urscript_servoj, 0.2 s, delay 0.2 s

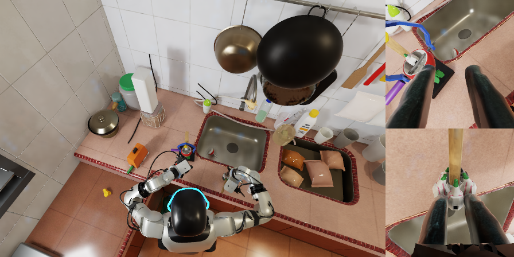R joints -27 -74 19 -1 -18 -46 71, 263 -219 84, 26 20 -95, 46 84 30, 17. L joints -47 43 -30 -40 -55 66 8, 307 5 153, 66 -59 -47, -75 -54 -37, 32. Camera -105 -2 1131, 54 -2 -84, -1 -100 2
servoj([-0.4730, -1.2855, 0.3280, -0.0173, -0.3223, -0.7994, 1.2435]) # right
rq_move(197) # right
servoj([-0.8230, 0.7477, -0.5285, -0.6913, -0.9576, 1.1439, 0.1470]) # left
rq_move(142) # left

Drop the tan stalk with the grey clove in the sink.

servoj([-0.5066, -1.2294, 0.3707, -0.0258, -0.1096, -0.6206, 1.3328]) # right
rq_move(251) # right
servoj([-0.9637, 0.9424, -0.6967, -0.7110, -0.7740, 0.9658, -0.2196]) # left
rq_move(141) # left
